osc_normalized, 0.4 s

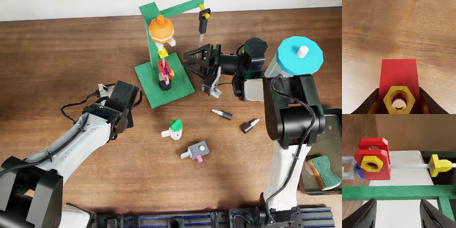R 444 -51 176, 16 99 1, 1 -1 100, 43. L 310 180 81, 40 24 -89, 24 -96 -15, 35. Camera -1 5 890, 36 0 -93, -4 -100 -1

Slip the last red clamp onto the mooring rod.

[0.000, 0.000, 0.000, 0.000, 0.000, 0.000, 0.12, -0.023, 0.006, 0.001, -0.156, 0.441, 0.095, 1.00]
